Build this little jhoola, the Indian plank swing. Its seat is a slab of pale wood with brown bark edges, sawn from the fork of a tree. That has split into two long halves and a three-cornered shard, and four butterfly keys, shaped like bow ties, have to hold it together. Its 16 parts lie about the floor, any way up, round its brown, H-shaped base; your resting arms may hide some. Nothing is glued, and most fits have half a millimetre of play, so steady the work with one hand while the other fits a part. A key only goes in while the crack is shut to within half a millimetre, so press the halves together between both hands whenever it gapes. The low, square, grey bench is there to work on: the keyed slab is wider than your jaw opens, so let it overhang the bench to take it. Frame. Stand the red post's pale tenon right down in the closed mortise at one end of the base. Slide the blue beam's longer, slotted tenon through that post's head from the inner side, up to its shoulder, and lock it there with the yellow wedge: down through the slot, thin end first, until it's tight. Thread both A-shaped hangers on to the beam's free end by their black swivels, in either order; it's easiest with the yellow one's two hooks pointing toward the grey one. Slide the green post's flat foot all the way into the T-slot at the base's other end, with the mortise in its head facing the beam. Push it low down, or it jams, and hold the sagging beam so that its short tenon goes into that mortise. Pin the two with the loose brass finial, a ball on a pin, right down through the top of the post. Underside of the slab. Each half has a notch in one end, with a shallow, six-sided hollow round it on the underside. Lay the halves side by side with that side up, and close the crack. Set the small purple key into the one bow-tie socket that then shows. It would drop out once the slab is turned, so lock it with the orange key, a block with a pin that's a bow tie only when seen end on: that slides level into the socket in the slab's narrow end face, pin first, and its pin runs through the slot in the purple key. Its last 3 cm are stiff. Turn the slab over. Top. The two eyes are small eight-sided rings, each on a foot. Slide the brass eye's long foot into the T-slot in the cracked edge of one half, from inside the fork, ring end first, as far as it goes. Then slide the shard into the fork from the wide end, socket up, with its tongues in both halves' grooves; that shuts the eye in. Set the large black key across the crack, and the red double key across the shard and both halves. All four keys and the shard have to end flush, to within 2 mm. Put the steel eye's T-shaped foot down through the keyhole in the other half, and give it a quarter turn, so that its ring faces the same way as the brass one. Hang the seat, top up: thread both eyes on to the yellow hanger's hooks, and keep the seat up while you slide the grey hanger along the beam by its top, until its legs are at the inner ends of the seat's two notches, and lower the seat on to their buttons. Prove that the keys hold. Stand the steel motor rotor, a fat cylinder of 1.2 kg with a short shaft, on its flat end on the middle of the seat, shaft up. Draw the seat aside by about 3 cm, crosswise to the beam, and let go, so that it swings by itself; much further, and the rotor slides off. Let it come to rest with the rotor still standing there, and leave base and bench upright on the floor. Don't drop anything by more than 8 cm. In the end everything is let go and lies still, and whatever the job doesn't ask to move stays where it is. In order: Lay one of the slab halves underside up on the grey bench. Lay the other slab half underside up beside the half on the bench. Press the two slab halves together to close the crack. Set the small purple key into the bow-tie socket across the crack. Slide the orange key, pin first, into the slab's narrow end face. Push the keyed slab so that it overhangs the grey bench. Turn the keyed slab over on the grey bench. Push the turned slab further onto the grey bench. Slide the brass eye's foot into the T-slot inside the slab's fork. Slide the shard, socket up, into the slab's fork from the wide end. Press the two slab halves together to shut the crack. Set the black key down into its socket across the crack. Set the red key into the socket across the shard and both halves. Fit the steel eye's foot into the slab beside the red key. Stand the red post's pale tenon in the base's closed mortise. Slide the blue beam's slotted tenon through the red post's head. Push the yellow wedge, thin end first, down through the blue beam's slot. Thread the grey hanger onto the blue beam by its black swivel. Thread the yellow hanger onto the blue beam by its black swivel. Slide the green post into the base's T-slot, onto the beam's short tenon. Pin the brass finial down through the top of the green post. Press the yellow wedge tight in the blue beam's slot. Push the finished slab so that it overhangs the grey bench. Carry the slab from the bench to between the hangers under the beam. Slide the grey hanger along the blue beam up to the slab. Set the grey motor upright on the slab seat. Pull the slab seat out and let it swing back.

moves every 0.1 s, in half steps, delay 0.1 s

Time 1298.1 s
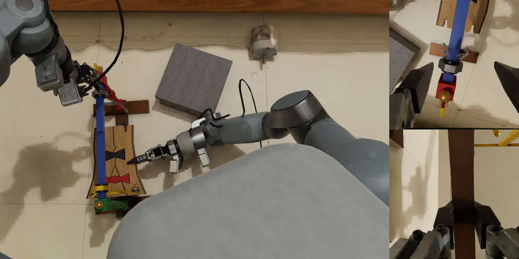C578 R447768283406499467503400494020e565691298 L432710320506599491404503473067e391598253

Re507504492 L507510509506512502500e525460520
Re507504492 L493504508504510506500
L498508510505510504500
L507508511505510504500
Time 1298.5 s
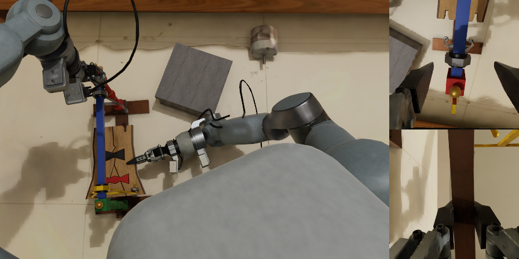C578 R447767283406498467504400495020e565692297 L434712323503600495402502483067e394594257

L507508511505510504500
L508508512506510502500
L507508511506510502500
L504506506504506501500e512482509
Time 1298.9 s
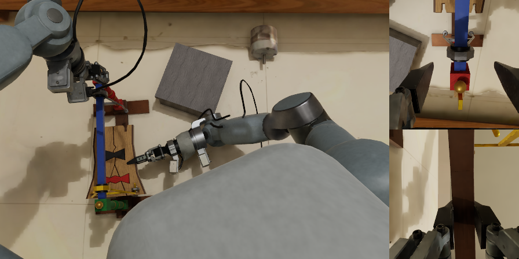C578 R447767283406499467503400495020e565692297 L434714325500600499401500490067e395594258

L504502501e512478507
L496498499
hold
hold
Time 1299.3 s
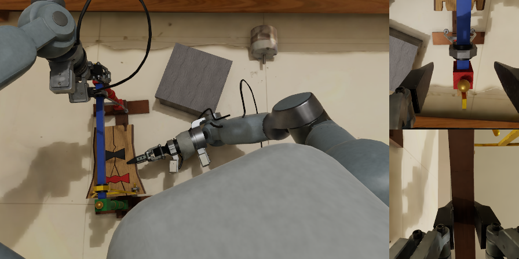C578 R447767283406499467503400494020e565692297 L435714326500600500400500492067e396592259

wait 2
L498520499500500500491
L498536499500500500491
L499538497500500500493
L501530498500500500494e515496516
L503526499e520486520
